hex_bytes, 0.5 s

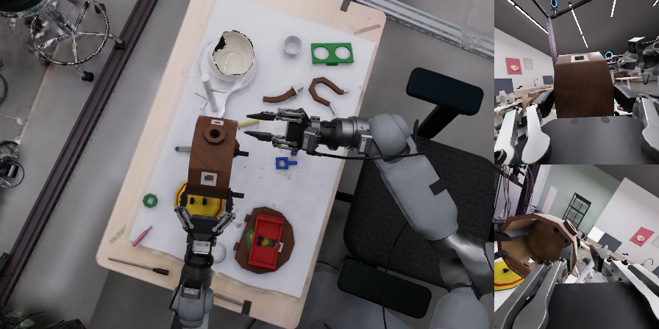R 12 755 188, -99 -6 10, 12 -52 85, 35. L -80 817 67, 15 -31 94, 99 7 -13, 88. Camera 1037, 1 99 13, 100 -1 0

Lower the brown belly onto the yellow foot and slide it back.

77A7FD7F87E17F997EA628C07F484480080080084B
